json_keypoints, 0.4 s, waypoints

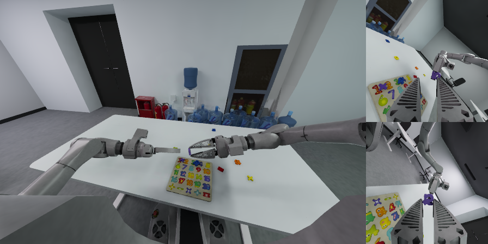R 156 -18 192, 0 98 -20, 50 17 85, 31. L 167 61 183, 9 -98 -17, -69 -18 70, 49. Base. Camera -238 26 581, 87 0 -50, 0 -100 -1
{"right": {"points": [155.5, -135.0, 216.3, 143.1, -21.9, 170.4, 168.8, -13.1, 213.8]}, "left": {"points": [156.6, 179.2, 203.6, 143.8, 55.1, 207.7, 191.1, 67.8, 159.1]}, "base": [0.0, 0.0, 0.000]}

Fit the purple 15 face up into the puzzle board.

{"right": {"points": [136.8, -139.3, 216.5, 121.5, -20.2, 194.0, 152.2, -18.7, 228.4]}, "left": {"points": [127.0, 169.1, 213.9, 104.8, 48.3, 235.8, 151.9, 49.9, 186.6]}, "base": [-0.4, -0.1, -0.001]}
